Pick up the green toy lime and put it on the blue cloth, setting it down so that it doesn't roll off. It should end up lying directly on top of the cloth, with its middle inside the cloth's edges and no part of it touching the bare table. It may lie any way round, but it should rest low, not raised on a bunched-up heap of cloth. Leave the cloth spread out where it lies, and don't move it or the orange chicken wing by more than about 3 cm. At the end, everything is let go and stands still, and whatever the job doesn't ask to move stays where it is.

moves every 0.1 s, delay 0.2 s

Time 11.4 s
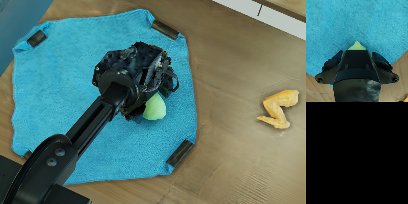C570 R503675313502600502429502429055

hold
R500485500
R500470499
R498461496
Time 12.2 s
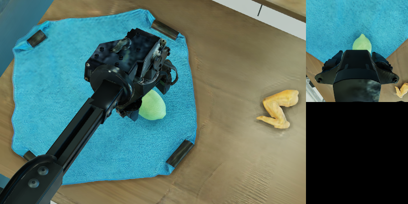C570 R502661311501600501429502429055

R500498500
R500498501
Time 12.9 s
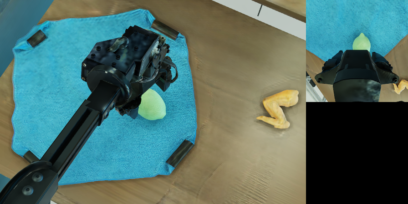C570 R502661311501600501429501429055

hold
hold
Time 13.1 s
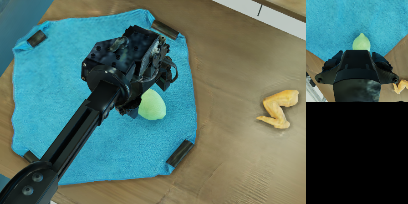C570 R502661311501600501429501429055

hold
hold
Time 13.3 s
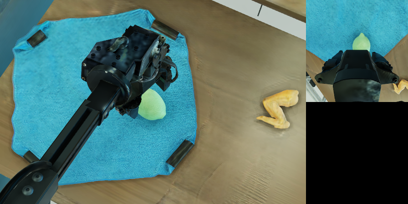C570 R502660311501600501429502429055

hold
hold
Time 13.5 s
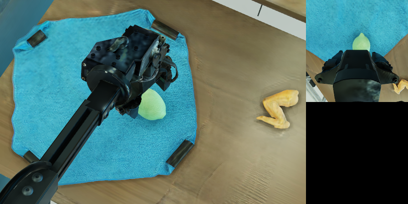C570 R502660311501600501429502429055

hold
hold
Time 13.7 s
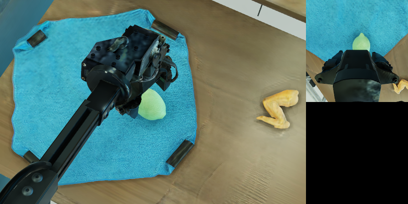C570 R502660311501600501429502429055

done
